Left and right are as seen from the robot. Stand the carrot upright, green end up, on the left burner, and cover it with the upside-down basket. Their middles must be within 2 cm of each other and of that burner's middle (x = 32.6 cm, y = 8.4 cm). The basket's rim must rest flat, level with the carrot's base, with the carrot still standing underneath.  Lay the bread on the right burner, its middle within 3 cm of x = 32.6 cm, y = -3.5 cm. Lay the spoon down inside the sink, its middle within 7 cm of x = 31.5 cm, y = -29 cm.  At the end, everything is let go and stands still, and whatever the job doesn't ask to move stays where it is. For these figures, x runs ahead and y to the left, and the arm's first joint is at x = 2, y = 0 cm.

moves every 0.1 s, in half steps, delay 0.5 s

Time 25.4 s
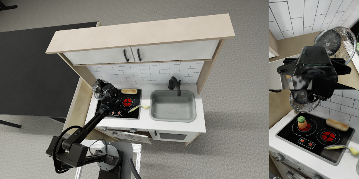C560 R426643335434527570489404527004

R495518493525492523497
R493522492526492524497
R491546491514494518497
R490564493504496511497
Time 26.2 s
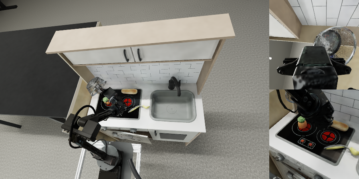C560 R424645332428476565516403482004

R495534497
R493526497
R493520497
R493518497
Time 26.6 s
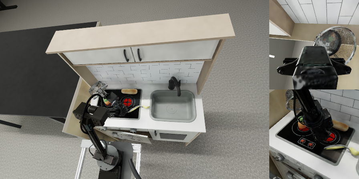C560 R423653332428474564518404481004

R493520497
R495520497
R495518496
R495510497
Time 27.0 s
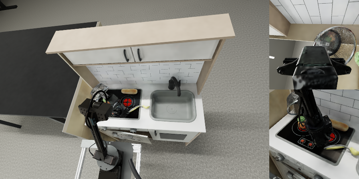C560 R423658331428475565519403483004

R495504497
R495502497
R495502497
R495502497
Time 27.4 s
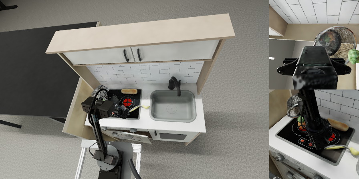C560 R423662331429475566519403484004

R495502497
R495502497
R496502498
hold
hold
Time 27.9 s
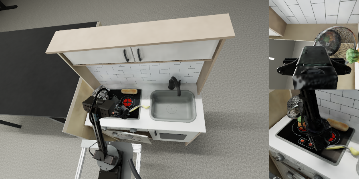C560 R423662331429475566519403484004

hold
hold
R500508500
R500512500
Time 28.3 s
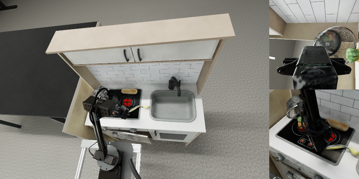C560 R422662331428475565520403484004

R500512500
R500512500
R500514500
R500510500
R500510500
R500512500
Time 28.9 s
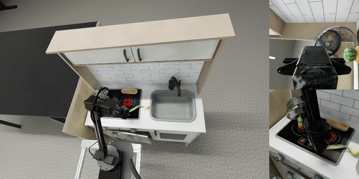C560 R422664331428474565520403484004

R500510500
hold
hold
hold
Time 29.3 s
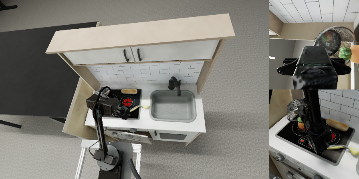C560 R422666331428474565520403484004

hold
R499506502
R500510500
R500514500
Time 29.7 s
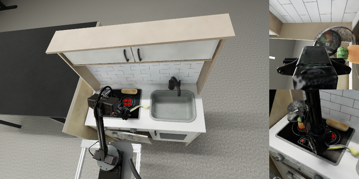C560 R422667331428474565520403484004

R500518500
R500500500500500500497
R500500500
R500504500
hold
R498508499492500494514
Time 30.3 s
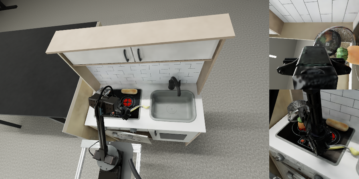C560 R423667331428471563522404481004

R499514497485502489506
R501520494484502483508
R508518493488500483500
R516518485484500482514
R527520484481504480512
R531520482480506477517
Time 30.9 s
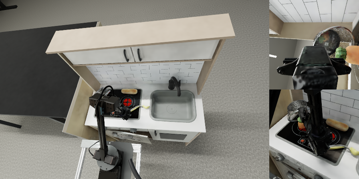C560 R422670331427476564519403484012

R529520481479504474512
R521510488485504484507
R520508492488504488508
R517514488484504483507
